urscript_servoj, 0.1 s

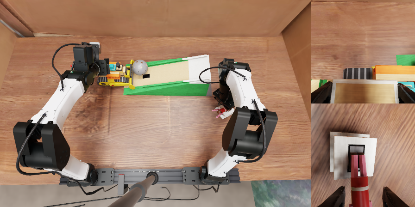R joints -9 109 83 -77 19 51, 296 -356 95, -23 -30 -93, -81 -48 35, 35. L joints -6 102 75 -18 -3 -2, 490 216 155, 70 -2 -71, -3 -100 0, 63. Camera 53 -33 850, 33 0 -95, -1 -100 0
servoj([-0.1567, 1.9098, 1.4462, -1.3502, 0.3238, 0.8945]) # right
rq_move(153) # right
servoj([-0.0984, 1.7848, 1.3029, -0.3168, -0.0562, -0.0417]) # left
rq_move(71) # left

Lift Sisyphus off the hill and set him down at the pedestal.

servoj([-0.1906, 1.8138, 1.4631, -1.3712, 0.2254, 0.9019]) # right
rq_move(149) # right
rq_move(192) # left
